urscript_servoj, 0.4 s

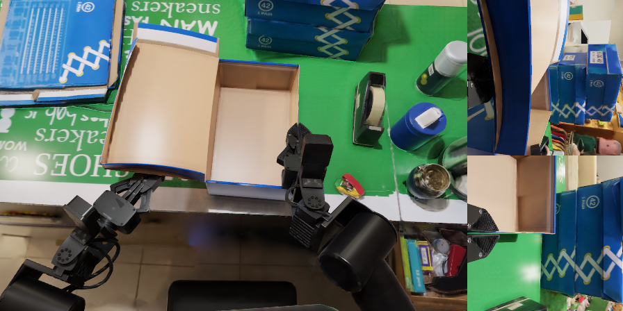R joints 5 -23 24 -131 -38 40 -47, 472 -140 107, 88 -4 -47, -5 -100 0, 3. L joints 36 30 -1 -124 22 -1 -14, 383 162 113, 84 -52 -19, -52 -85 5, 0. Camera 161 -2 797, 34 1 -94, 3 -100 0
servoj([0.0910, -0.4052, 0.4203, -2.2788, -0.6616, 0.6930, -0.8282]) # right
rq_move(248) # right
servoj([0.6334, 0.5289, -0.0113, -2.1696, 0.3869, -0.0156, -0.2462]) # left
rq_move(255) # left

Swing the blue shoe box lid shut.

rq_move(255) # right
servoj([0.6541, 0.5445, 0.0429, -2.2468, 0.4450, 0.0573, -0.2758]) # left
